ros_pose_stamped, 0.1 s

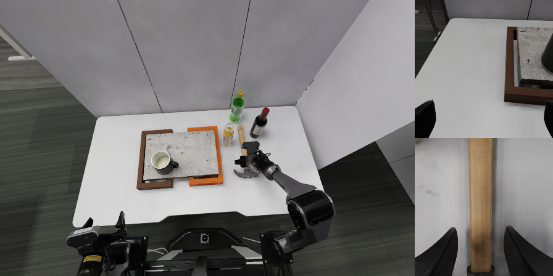R 360 -223 50, 36 1 -93, 1 -100 0, 41. L 107 335 238, 84 15 -53, 16 -99 -4, 99. Camera 66 -22 928, 44 -1 -90, -4 -100 -1
right_pose: {position: {x: 0.3600, y: -0.2232, z: 0.0496}, orientation: {x: -0.983, y: -0.006, z: -0.183, w: 0.002}}
right_gripper: {position: 0.0413}
left_pose: {position: {x: 0.1066, y: 0.3346, z: 0.2381}, orientation: {x: -0.871, y: -0.060, z: -0.484, w: 0.054}}
left_gripper: {position: 0.0994}

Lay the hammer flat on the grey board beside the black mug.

right_pose: {position: {x: 0.3666, y: -0.2233, z: 0.0358}, orientation: {x: -0.983, y: 0.000, z: -0.184, w: 0.003}}
right_gripper: {position: 0.0399}
